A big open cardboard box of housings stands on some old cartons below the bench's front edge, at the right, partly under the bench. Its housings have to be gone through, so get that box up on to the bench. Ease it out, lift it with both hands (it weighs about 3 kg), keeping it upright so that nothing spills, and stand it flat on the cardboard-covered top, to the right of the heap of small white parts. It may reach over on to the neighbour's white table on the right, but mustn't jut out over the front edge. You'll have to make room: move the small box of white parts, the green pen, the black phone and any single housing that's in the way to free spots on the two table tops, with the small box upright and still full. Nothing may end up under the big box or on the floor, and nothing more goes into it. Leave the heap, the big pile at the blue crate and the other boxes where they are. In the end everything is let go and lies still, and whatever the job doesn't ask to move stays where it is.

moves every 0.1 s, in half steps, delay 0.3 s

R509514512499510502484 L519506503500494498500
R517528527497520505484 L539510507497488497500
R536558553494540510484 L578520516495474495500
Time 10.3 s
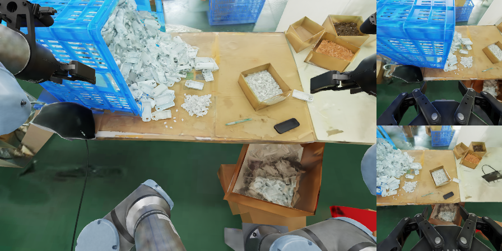C561 R586589323505589545600497494087 L428587332502589546600500495088

R552584576493558514490 L613528521492462492500
R568610600490576519500 L652540530491448488500
R581632618489592523500 L682548537488438486500
R590646628488600526500 L704558540488432484500
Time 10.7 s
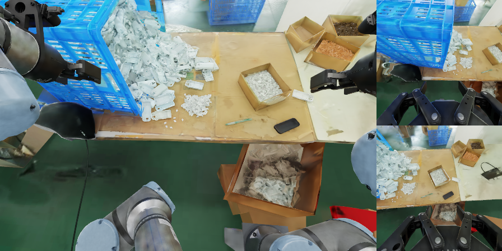C561 R588592325507590543599499486073 L433588333501589545600499500088

R595654635486606526500 L716564541488428484500
R598658638486610528500 L725572541488424484500
R599658640486610528500 L727578542488422484500
R599660642486612528500 L726588540487420483500
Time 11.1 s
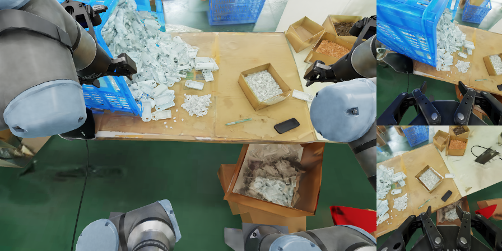C561 R597607339513593536588506453071 L452594337496592539597494524088

R597662643486612528500 L725598541487420483500
R597662643486612528500 L720608538485420483460
R597662643486612528500 L715616537485422483460
R597662643486610528500 L709624537485422483460
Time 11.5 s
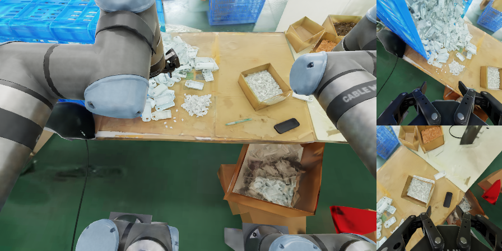C561 R608625355515596523557511419071 L479603342492594532584489553088

R598662645486610528500 L704632534485422483490
R592656636486606526500 L698640533485422483466
R588648629485600524500 L694648532485422483481
R574624605489584521500 L687656532485422483493
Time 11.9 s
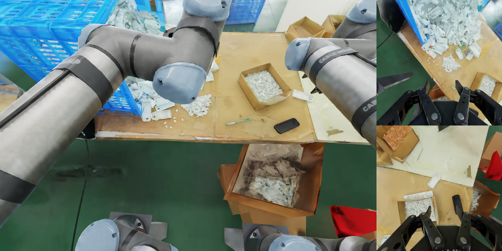C561 R619644373511599511513510401071 L504617347490597523561488578067

R561602588490568517500 L683662531485422483493
R541570558495546512500 L679664532485422483500
R526544537496530507500 L677666530485424483500
R515526519497516505500 L666658529485428483500
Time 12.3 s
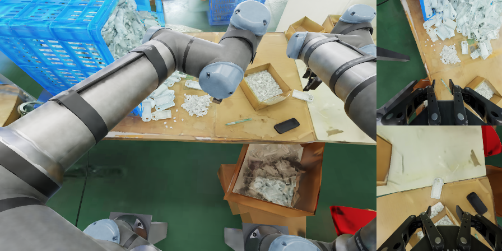C561 R629662388504600502472503404071 L527634351491599513532490594041

R509514510499508502500 L655648525486434485500
R505506505 L629624521488444486500
R503504503 L605602517491454490500
L571568513494470493500
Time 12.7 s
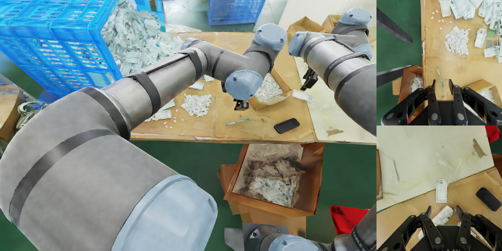C561 R633668394500600500458500409071 L548653355495600505500495600040

L545542507497482495500
L524524504497490497500
L513512503
L507506502
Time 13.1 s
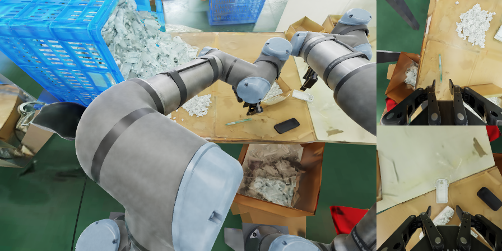C561 R634669394500600500457500410071 L561666357499600500480499598040

L504502501
hold
hold
hold
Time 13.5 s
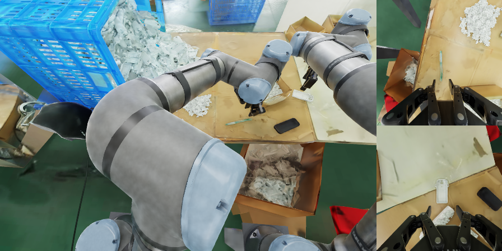C561 R634669394500600500457500410071 L563668357500600500477500597040

R511514493 L491516498
R520530491 L480532495
R537560483 L460560489
R552586477500502500500 L445584485
R546594478 L451592485
R537594483 L460592489
R522580488 L475578492
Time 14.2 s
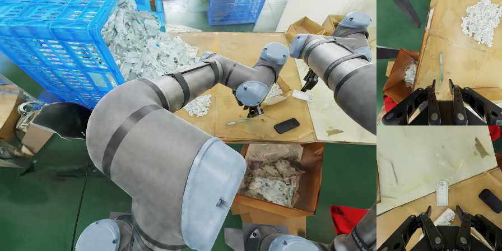C561 R636672394500600500456500410071 L561671356500600499477501597040

R513566493 L484566496
R505546497 L491546498
R503530497 L496528499
R501516498 L498516500
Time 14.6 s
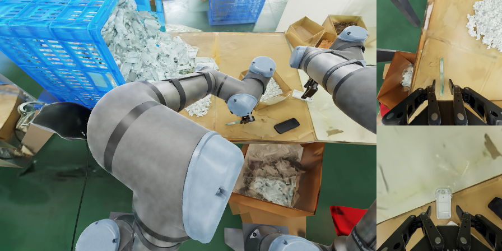C561 R641683391500600500455500410071 L557682355500600499477501597040

R500508498 L498508500
R500504498 L498504500
hold
hold
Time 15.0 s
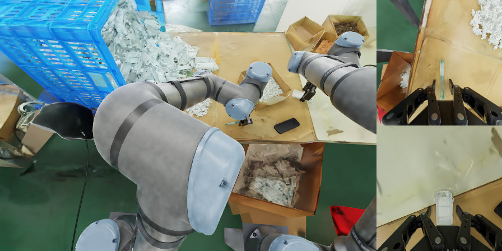C561 R641687391500600500455500410071 L556686355500600499477501597040

hold
hold
R500498500500500500460 L500502500500498500460
R500498500500500500460 L500502500500498500460
R500498500500500500460 L502502500500498500460
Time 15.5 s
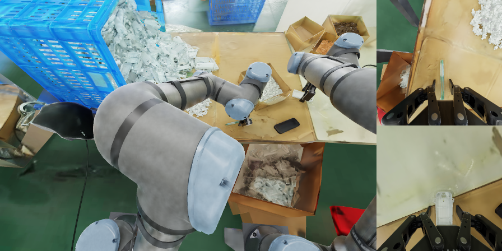C561 R641688391500600500455500410071 L556686355500600499477501597040

hold
R500498500500500500460 L502500500500500500474
R500498500500500500460 L502500500500500500488
R500500500500500500460 L500500500500500500490
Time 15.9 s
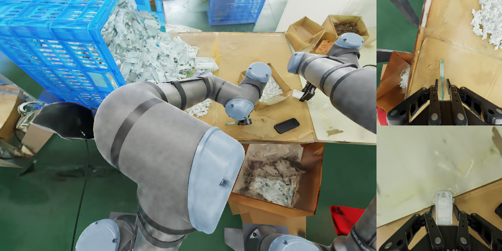C561 R641688391500600500456500410051 L556687355500600499477501597020

R500500500500500500460 L500500500500500500490
R502482500 L498482499500500500490
R505464497 L494464500
R516430488 L481432499
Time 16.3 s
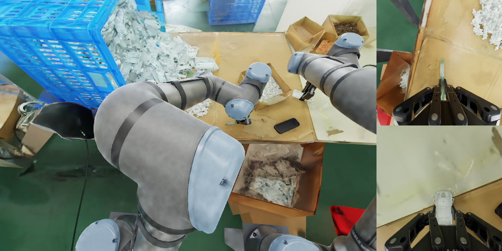C561 R641687391500600500456500410044 L556687355500600499476501597010

R529400483 L470402497
R565402453502486500490 L425402496502506500490
R599414426502470500490 L383412492502512500490
R632440399502458500490 L342438488502518500490
R654464381500450500490 L313460485500520500490
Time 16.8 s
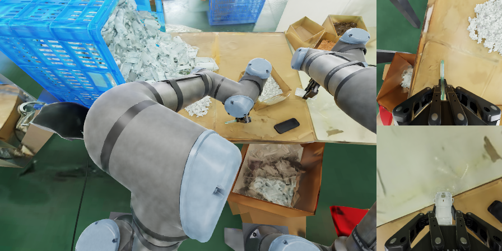C561 R643681389500600499456499410044 L554681355500600499477501597010

R666482370500444500490 L303480485500522500490
R670490365500442500490 L298492484500522500490
R670496365500444500490 L325518486500518500490
R668500365500444500490 L351542488502516500490
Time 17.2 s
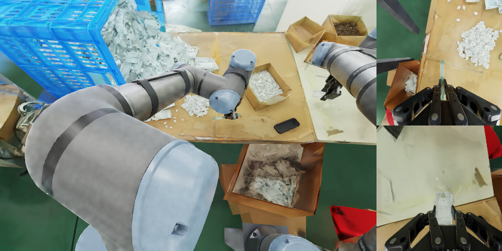C561 R657673379500600500470500405044 L537672354500600499483501598010

R648520383500452500490 L392564490502510500490
R625542399500460500490 L426580494502506500490
R593566427500474500490 L453574495
R566586451500484500490 L472568497
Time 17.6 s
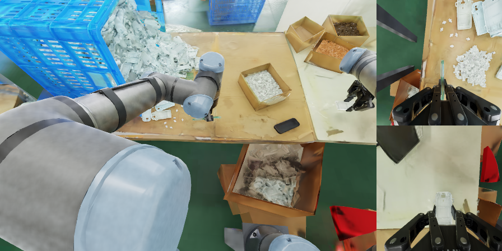C561 R677672363500600500493500400044 L515674352500600499491501600010

R539584468500492500490 L485548498
R522576480 L494532500
R512556489 L498518500500500502527
R507538494 L498510500500500502527
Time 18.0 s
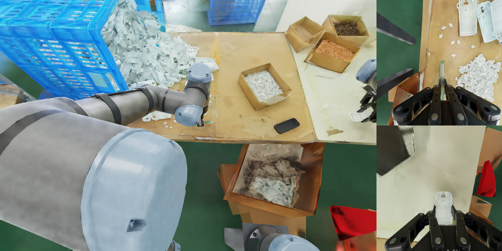C561 R690678353500600500506500400044 L508683351501600500492500600010

R503524497500500500527 L500504500500500502527
R502514500500500500526 L500502500500500500527
R500508500500500500526 L500500500500500500517
R500506500500500500527
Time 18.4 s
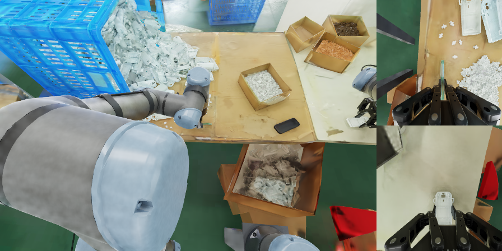C561 R692685351500600500507500400044 L507686351500600500493500600015

R500506500500500500523
R500504500500500500507
R500504500
R500504500
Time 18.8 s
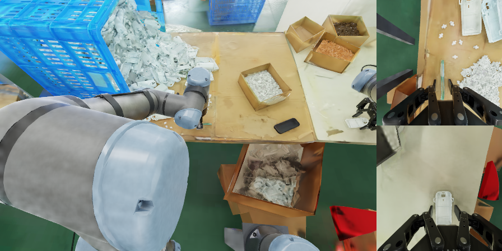C561 R692686351500600500507500400066 L507686351500600500493500600037

hold
hold
hold
hold
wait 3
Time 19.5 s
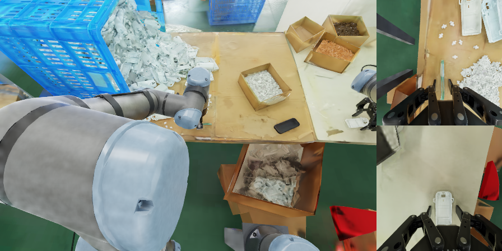C561 R692687351500600500507500400070 L507686351500600500493500600037

R494482500 L501480498
R489464499 L501460496
R468432498 L512430481500492500500
R450400498 L522406464500486500500
R403398498500494500506 L554422427500460500500
R363404495500488500506 L583444393500436500500
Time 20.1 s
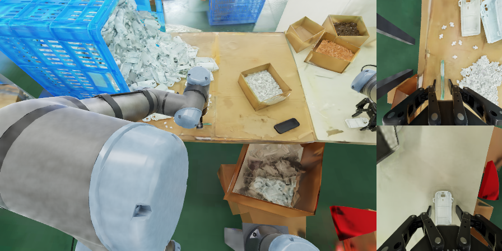C561 R692686351500600500507500400070 L507684351500600500493500600037

R323430493500482500506 L610476361500416500500
R298452491502478500506 L627502339500404500500
R283472488502476500500 L637528338500396500523
R276482488502474500500 L642546343500392500523
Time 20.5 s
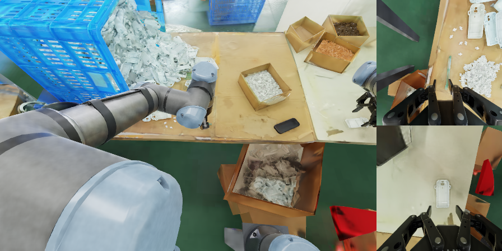C561 R682675351500600499509500400073 L513675344500600500479500598037

R274488486502474500500 L634570368500392500523
R272492487500474500500 L627588390500392500523
R272492487500474500500 L604590421500408500511
R272494487500476500500 L585586446500424500500
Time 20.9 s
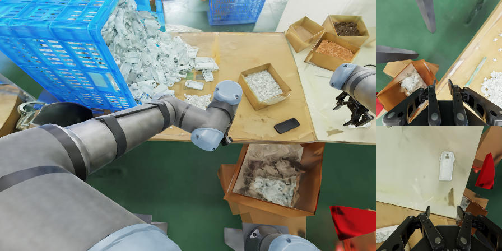C561 R657671349500600500518500402076 L529677325500600500441500580043

R289494487500478500500 L556564468500450500500
R304494489502478500500 L535542483500470500500
R339496491502482500500 L518524491500484500500
R368496492502486500500 L509512496500492500500
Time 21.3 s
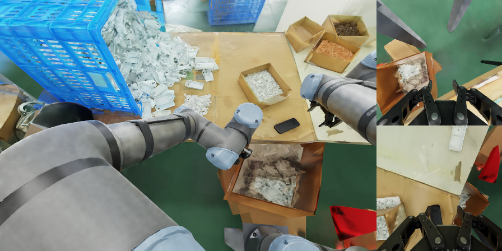C561 R630671348500600499529500404076 L542687315500600500414500551060

R412496495502490500500 L504506499
R446496497500494500500 L502504500
R471496499
R485496500
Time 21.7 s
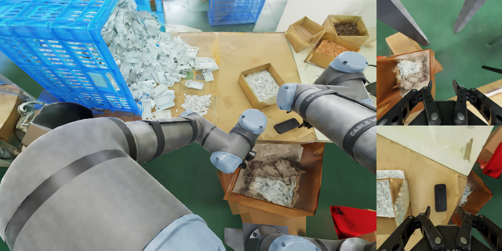C561 R609670347500600500536500407076 L545691313500600500410500543061

R492496500
R496496499
R496496501
hold
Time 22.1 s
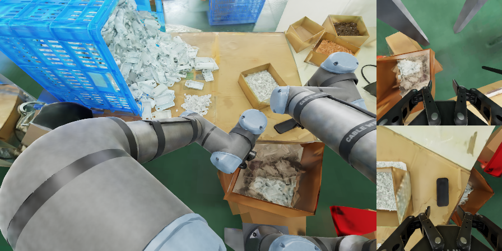C561 R604670347500600500538500407076 L546691313500600500409500542061

hold
hold
hold
hold
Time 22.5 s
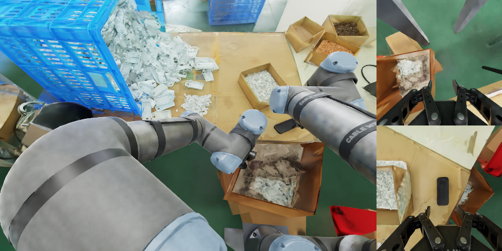C561 R604670346500600500538500408076 L546691313500600500409500542061

R514516505
R523530509
R541558515
R556582519
R551590516
R541592515
R527578508
R516566504
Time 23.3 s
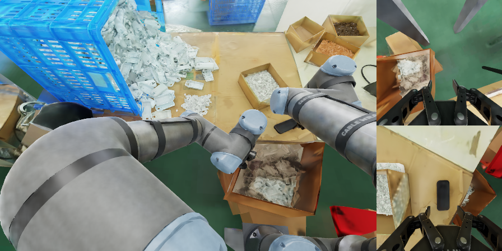C561 R607675348500600500538500408076 L546691313500600500409500542061

R508546500
R506530499
R503518497
R503512497
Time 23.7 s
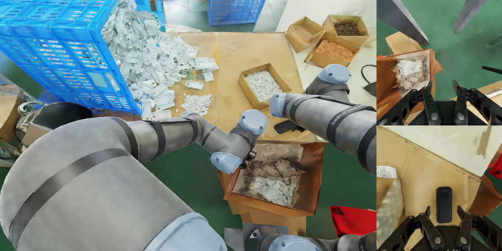C561 R611685350500600500538500408076 L546691313500600500409500542061

R501508498
R501506498
R501504498
R501504498
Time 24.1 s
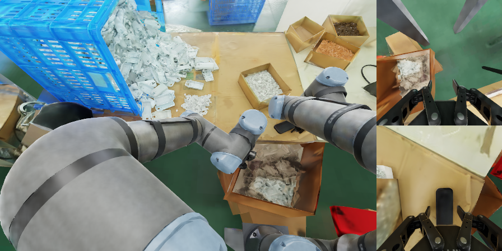C561 R611687350500600500538500408076 L546691313500600500409500542061

R501504498
R501504498
hold
hold
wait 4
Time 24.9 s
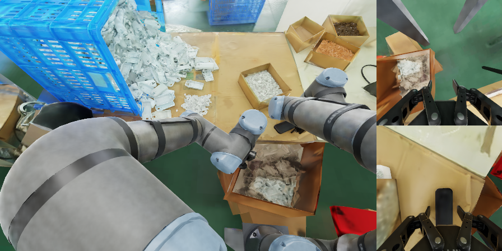C561 R612688349500600500538500408076 L546691313500600500409500542061

R500498500500500500460
R500500500500500500460
R500500500500500500460
hold
R500500500500500500460
hold
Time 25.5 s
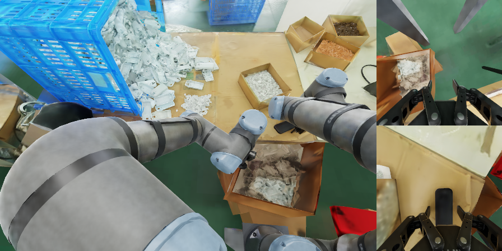C561 R612688349500600500538500408069 L546691313500600500409500542061

R500500500500500500504
hold
hold
hold
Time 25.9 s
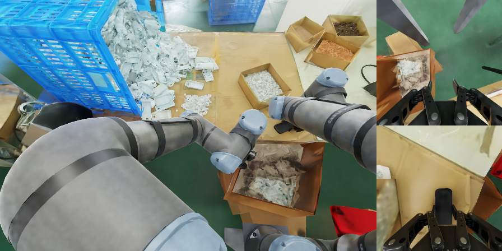C561 R612688349500600499538500407048 L546691313500600500409500542061

hold
hold
R504480501500500500460
R509458502500500500460
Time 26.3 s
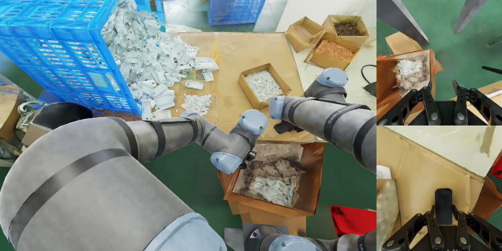C561 R612688349500600500538500407052 L546691313500600500409500542061

R529422501500502500460
R549390504500504500490
R603400507502518500460
R651418510502530500460
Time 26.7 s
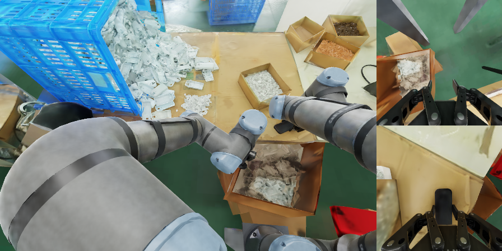C561 R612686349500600499538500407050 L546691313500600500409500542061

R690446510502542500460
R717468512502548500490
R709502510500546500490
R692526508500542500490
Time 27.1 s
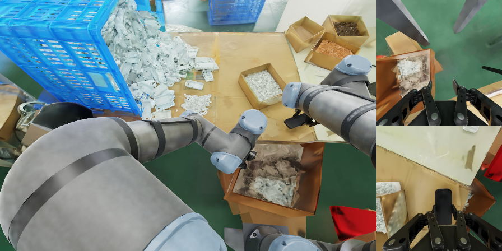C561 R623675350500600500532500405048 L546691313500600500409500542061

R646558505500530500490
R606582503500520500490
R566584502500510500490
R540578502
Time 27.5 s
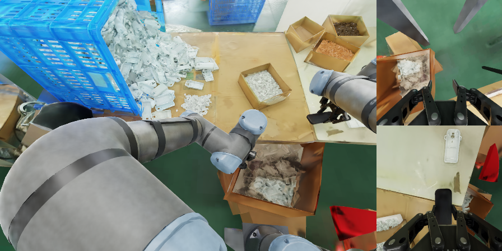C561 R647674352500600500514500401048 L546691313500600500409500542061

R521556501
R511536501
R504520501500500500528
R502510500500500500528
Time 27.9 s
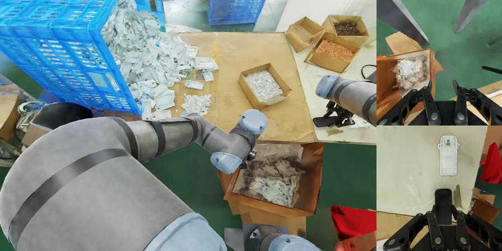C561 R657684352500600500508500400048 L546691313500600500409500542061

R500506498500500500528
R500506498500500500528
R500504498500500500524
R500502498500500500509
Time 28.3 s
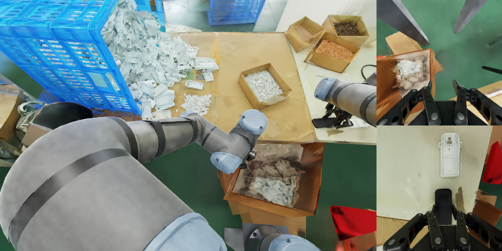C561 R658687353500600501508501400050 L546691313500600500409500542061

hold
hold
hold
hold
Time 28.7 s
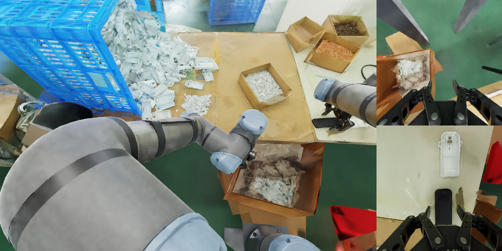C561 R658687352500600500508500400075 L546691313500600500409500542061

hold
R496478501
R495458503
R487416505
R482378511
R448354523500496500464
R416340535500494500464
R369368551502486500464
R331400565502480500490
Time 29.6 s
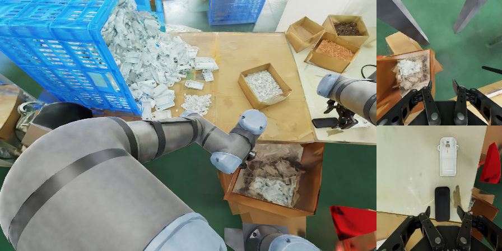C561 R657680352500600500508500400075 L546691313500600500409500542061

R304434574502476500478
R287460580502474500492
R279474580500472500500
R275482583500472500500
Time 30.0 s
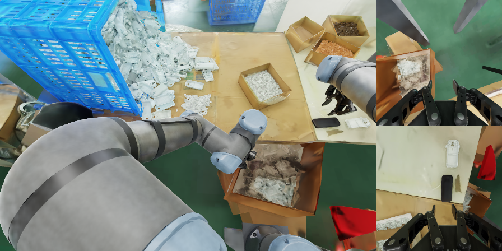C561 R643664358500600500512500401044 L546691313500600500409500542061

R288486577500474500500
R302488572500474500500
R334488562502480500500
R364490550502482500500
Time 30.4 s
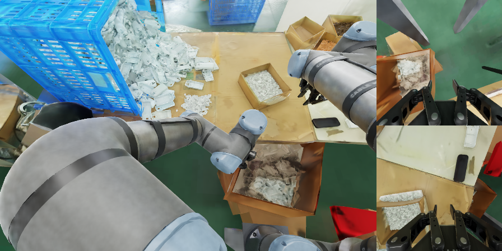C561 R618661367500600500523500403040 L546691313500600500409500542061

R407494533500488500500
R441494521500492500500
R468496512
R484496508
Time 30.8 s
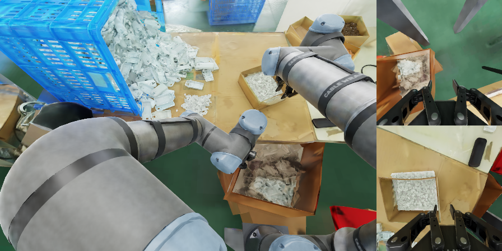C561 R597660375500600500532500405040 L546691313500600500409500542061

R491498504
R495498503
R497498503
R497498503
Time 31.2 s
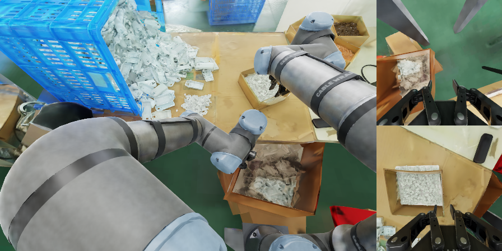C561 R592660376500600500535500406040 L546691313500600500409500542061

R497498503
R497498503
hold
hold
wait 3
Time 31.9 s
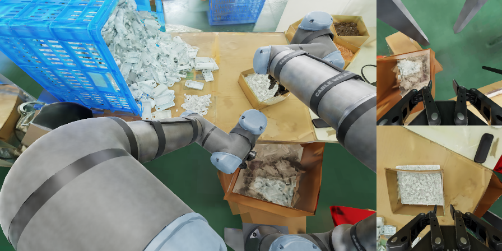C561 R591659377500600500535500406040 L546691313500600500409500542061

R518508506
R534516512
R552538520500496500500
R564556525
R554572519
R539582515
R525576508
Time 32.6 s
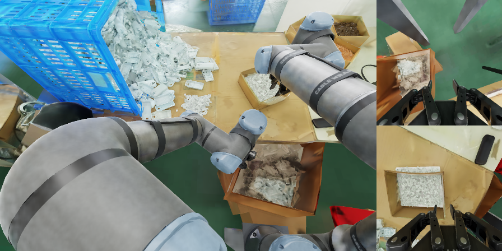C561 R594661378500600500535500406040 L546691313500600500409500542061

R513568503
R508548500
R506530499
R503518497
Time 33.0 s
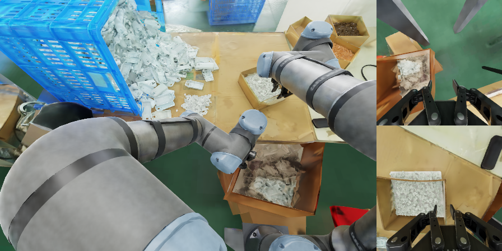C561 R599670381500600500536500407040 L546691313500600500409500542061

R503510497
R501506498
hold
hold
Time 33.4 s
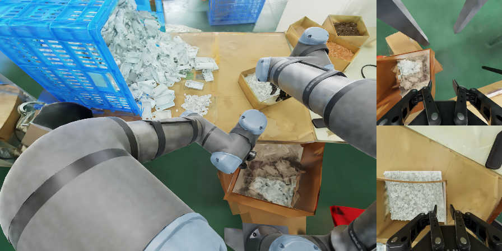C561 R600674381500600500537500407040 L546691313500600500409500542061

hold
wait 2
R500498500500500500460
R500498500500500500460
R500498500500500500460
